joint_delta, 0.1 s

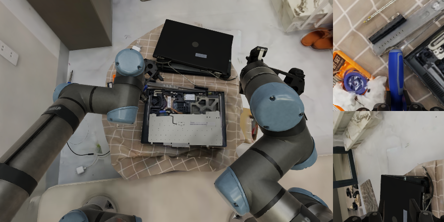R joints -47 -73 -123 -41 53 133, 533 -215 228, 73 -16 -67, -65 13 -74, 38. L joints -94 -95 -116 -53 100 37, 498 181 36, 13 16 -98, -64 -74 -21, 19. Camera 199 5 728, 32 5 -95, 6 -100 -4

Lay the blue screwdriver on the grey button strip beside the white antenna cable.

R500500500500500500501 L496507529466501496481
